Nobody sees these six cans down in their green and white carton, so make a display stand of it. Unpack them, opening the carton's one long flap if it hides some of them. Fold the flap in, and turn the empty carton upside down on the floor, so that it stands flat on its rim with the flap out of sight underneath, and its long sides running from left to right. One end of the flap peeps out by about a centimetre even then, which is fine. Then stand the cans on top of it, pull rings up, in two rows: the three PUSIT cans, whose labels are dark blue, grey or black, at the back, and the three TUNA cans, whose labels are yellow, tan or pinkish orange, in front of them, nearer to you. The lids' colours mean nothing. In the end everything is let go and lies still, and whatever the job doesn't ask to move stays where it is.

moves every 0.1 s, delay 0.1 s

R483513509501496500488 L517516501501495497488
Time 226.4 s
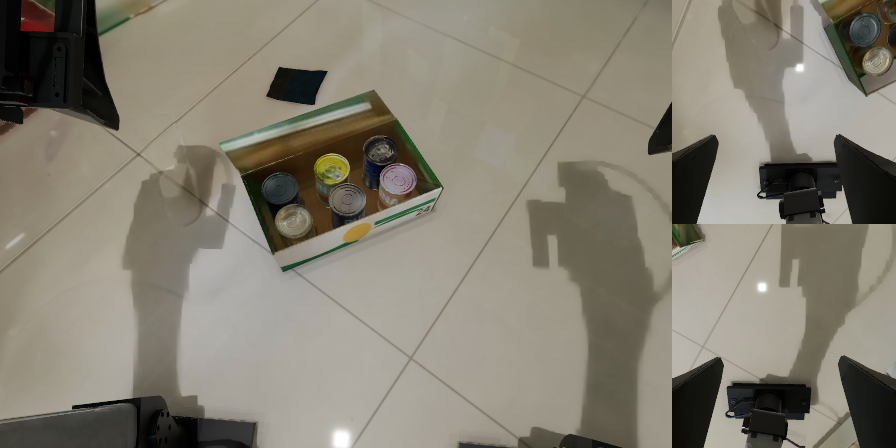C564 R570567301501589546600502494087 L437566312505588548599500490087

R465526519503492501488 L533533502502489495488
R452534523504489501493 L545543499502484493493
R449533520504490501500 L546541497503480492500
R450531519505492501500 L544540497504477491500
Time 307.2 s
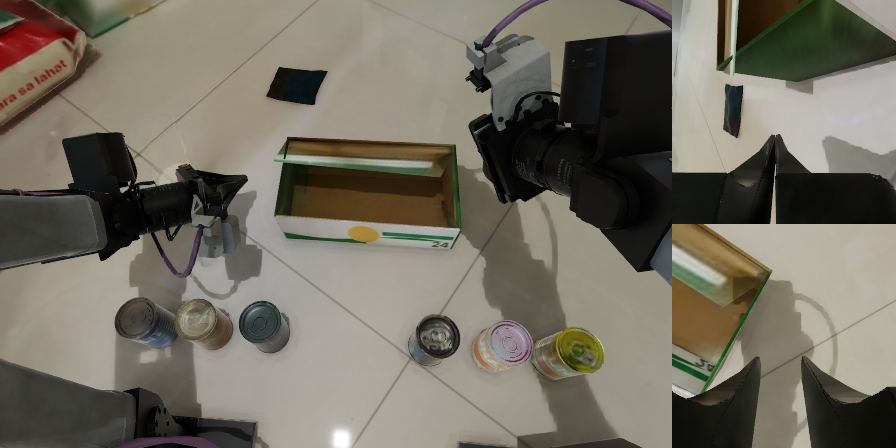C564 R545607324481565573584473546030 L461626332583535544496581442000

R500519491506471494500 L504505497
R499518491506471495500 L504505497
R497518491507470495500 L504505497
R496518491508470495500 L503506498
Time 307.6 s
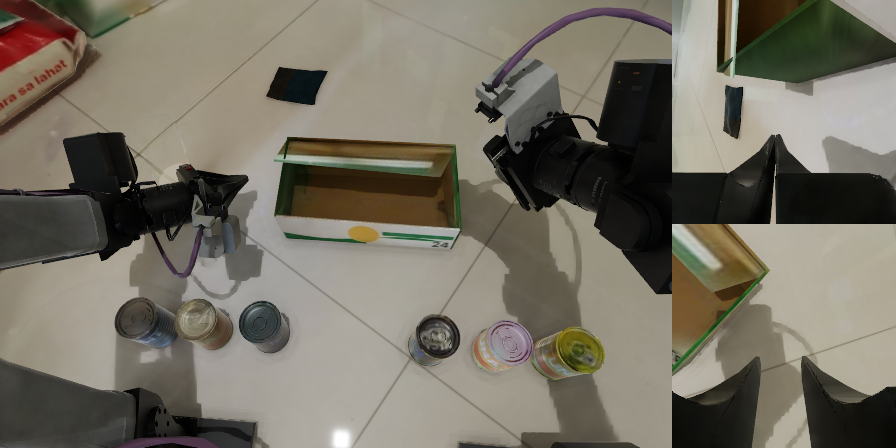C564 R549608325468559574569461561030 L461626332583535543496581442000

R495518491508470496500 L502505498
R494518491508470496500 L501505498
R492519491508470497500 L501504498
R491522491508470497500 L501504498
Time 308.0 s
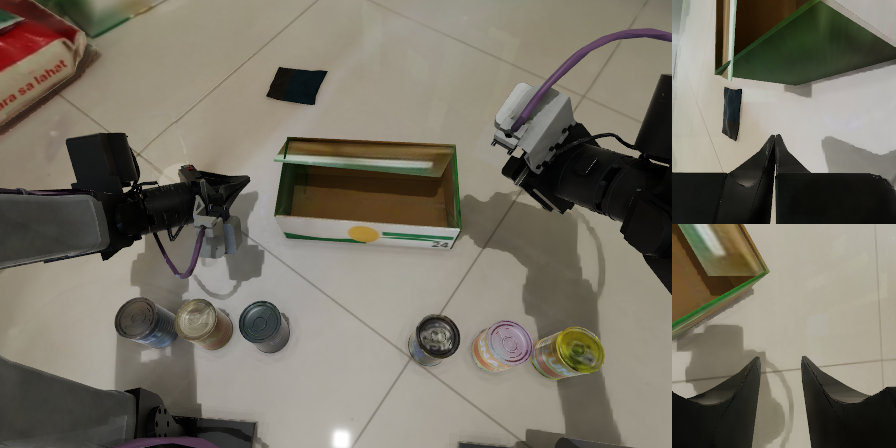C564 R551607325454552572550448569030 L462626332583535543496581442000

R491523490508470497500 L501504498
R491521490509470497500 L501504498
R490520490509470498500 L501504498
R490516492511470498500 L500504498
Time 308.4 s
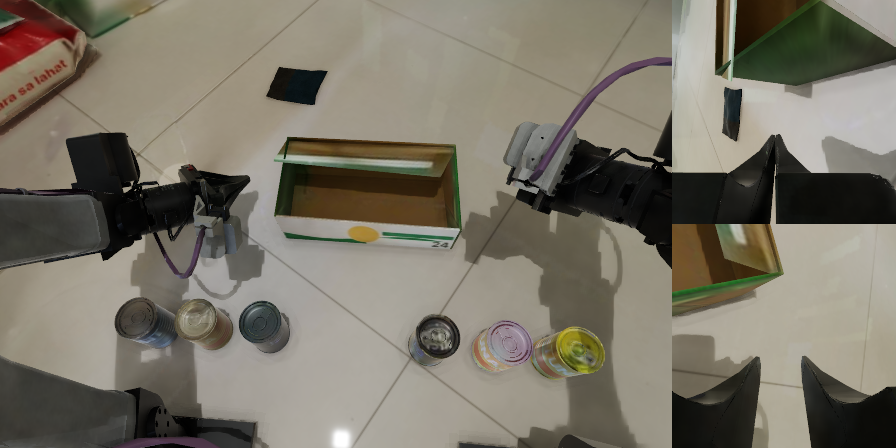C564 R552612324440550563528439574030 L462626332583535543496581442000

R493513497515472498500 L500504498
R496510502519474498500 L500502499
R493523502519481499500 L500502499
R489535501519487501500
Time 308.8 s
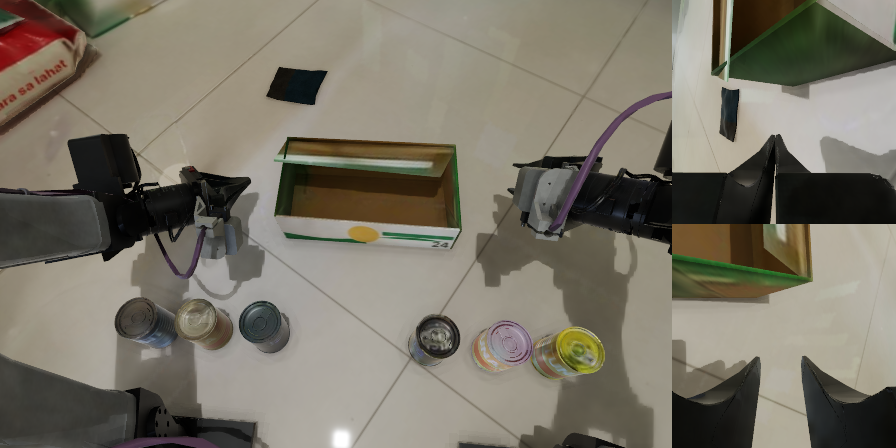C564 R553616326430545556506426567030 L462627332583535543496581441000

R484544490510492504500
R480554477496495508500
R484536480494496508500
R488519486494497507500
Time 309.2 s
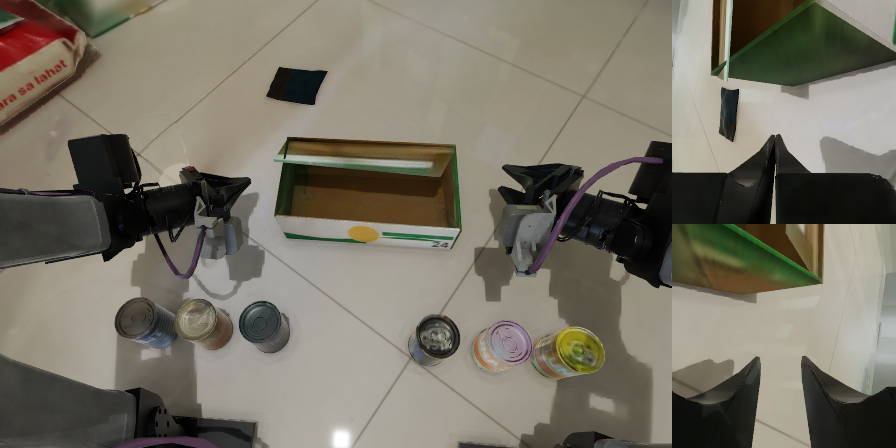C564 R552626327429538559501416554030 L462627332583535542496580441000

R489511488494497507500
R489511488494498506500
R489511488494498506500
R489512488494497506500
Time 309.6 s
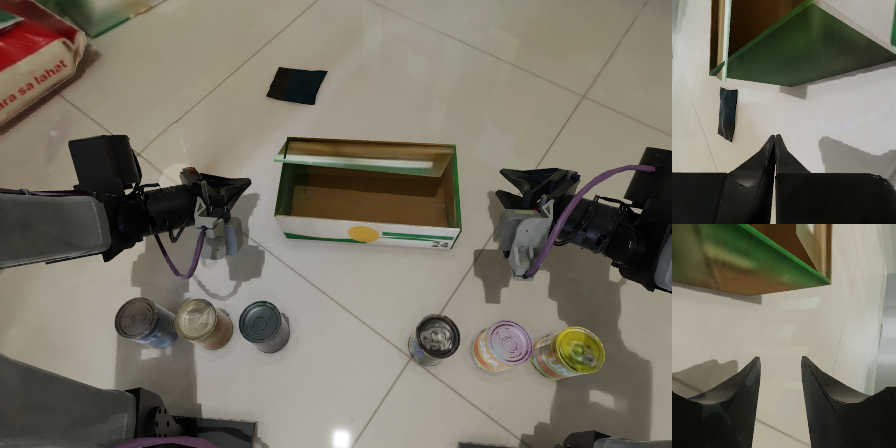C564 R552625328429537560502416554030 L462627332583535542496580440000

R489513487493497506500
R489512487494497506500
R489512487494497506500
R489512487494497506500
R489512487494497506500
R489512487494497506500
R490512488494498505500
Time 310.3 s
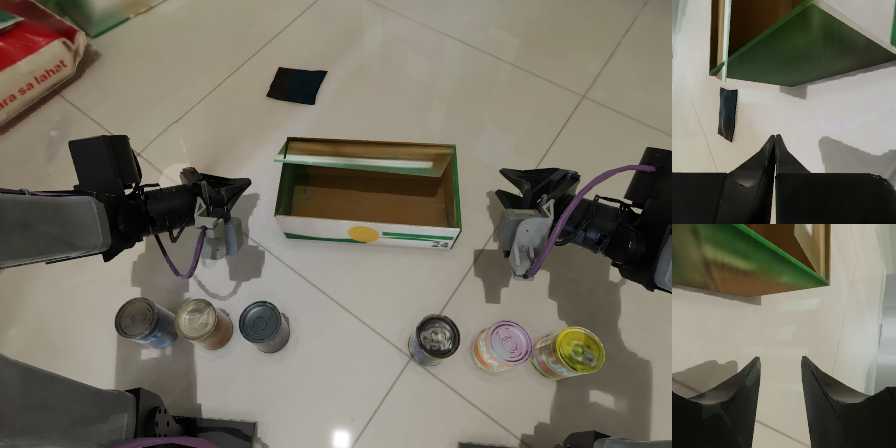C564 R551626327428536559502416555030 L462627332583535542496580440000

R492511491495498504500
R495508494496499503500
R497506496497499502500
R498505496497500502500
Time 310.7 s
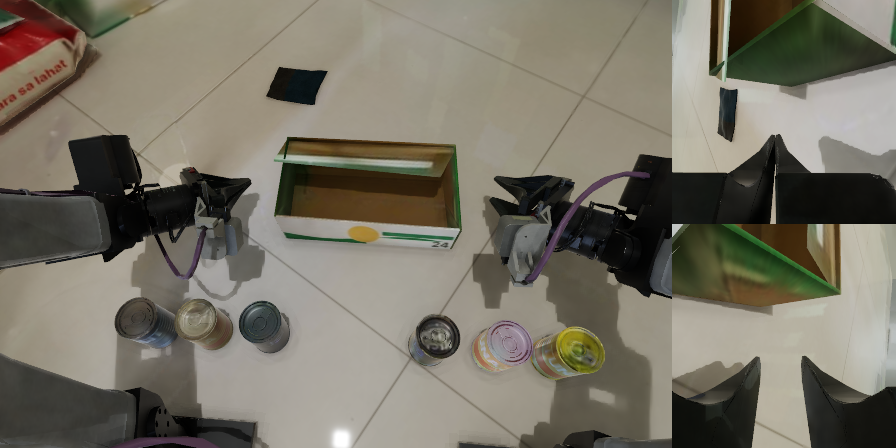C564 R550627325426536557504418557030 L462627332583535542496580440000

R498505497
R498505497
R498504497
R498504497
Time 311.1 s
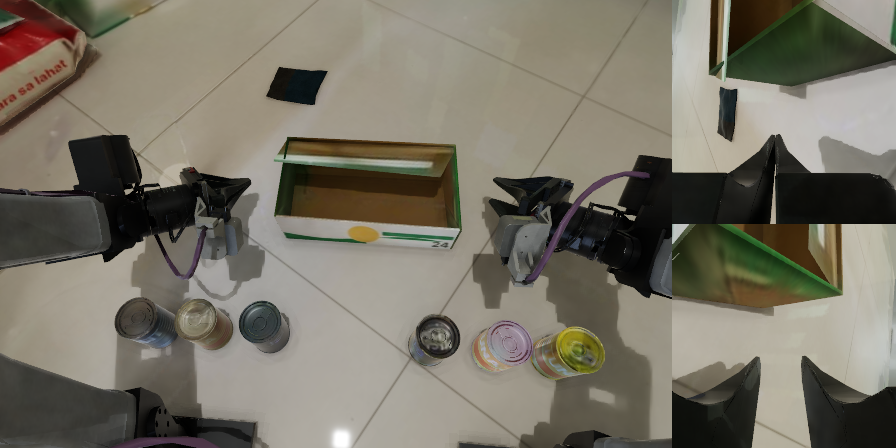C564 R550627325426536557505418558030 L462627332583535543496580440000

R499504498
R499504498
R498504498
R499504498
R499504498
R499504498
R499504498
R498504498
R499503498
R499502499
hold
